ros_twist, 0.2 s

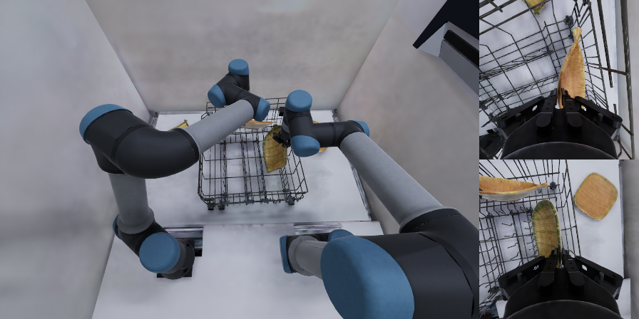R 416 -170 234, 16 -8 -98, -12 -99 6, 8. L 582 12 203, -1 -7 -100, 95 -30 1, 9. Camera -93 39 934, 53 -1 -85, -2 -100 -1

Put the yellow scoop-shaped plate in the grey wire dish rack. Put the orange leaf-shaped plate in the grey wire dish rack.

right_twist: {linear: {x: -0.001, y: 0.011, z: -0.033}, angular: {x: -0.02, y: 0.02, z: -0.01}}
right_gripper: {position: 0.000}
left_twist: {linear: {x: 0.018, y: 0.029, z: -0.046}, angular: {x: -0.01, y: -0.01, z: 0.21}}
left_gripper: {position: 0.000}
